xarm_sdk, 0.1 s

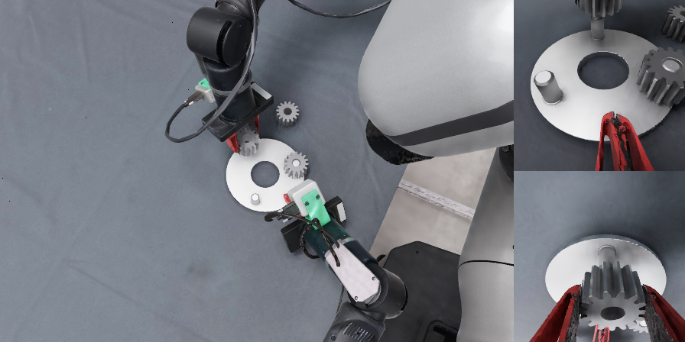R 345 -81 66, -21 10 -97, -37 -93 -2, 42. L 238 -33 17, 74 -46 -49, -52 -85 0, 0. Camera 179 217 814, 16 -32 -93, -90 -44 0
right.set_servo_cartesian([344.6, -81.1, 66.4, -178.8, 13.3, -21.1])
right.set_gripper_position(369)
left.set_servo_cartesian([238.1, -33.1, 17.3, -179.9, -60.6, -31.6])
left.set_gripper_position(0)

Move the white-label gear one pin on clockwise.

right.set_servo_cartesian([345.9, -79.7, 64.6, -179.2, 13.1, -20.7])
right.set_gripper_position(246)
